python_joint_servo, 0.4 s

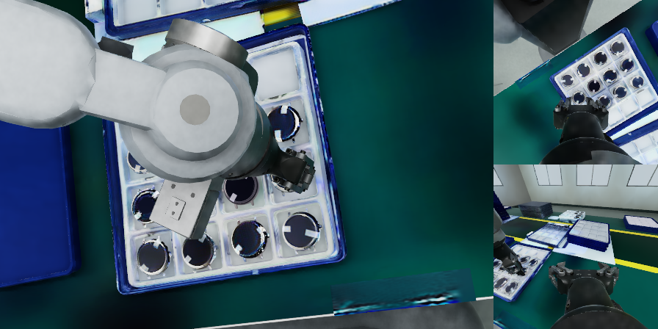R joints -121 72 71 134 19 -32 -38, 296 -344 166, 77 21 -60, 27 -96 1, 102. L joints 156 90 -84 -107 16 -8 55, 249 -70 40, 0 0 -100, 53 85 0, 45. Camera 114 -225 697, 22 29 -93, -12 -94 -32
right.servo_j([-2.110, 1.256, 1.236, 2.344, 0.331, -0.561, -0.656])
right.gripper.move(0.102)
left.servo_j([2.716, 1.568, -1.466, -1.865, 0.272, -0.142, 0.966])
left.gripper.move(0.045)

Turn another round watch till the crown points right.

left.servo_j([2.731, 1.570, -1.459, -1.856, 0.283, -0.138, 0.960])
left.gripper.move(0.037)
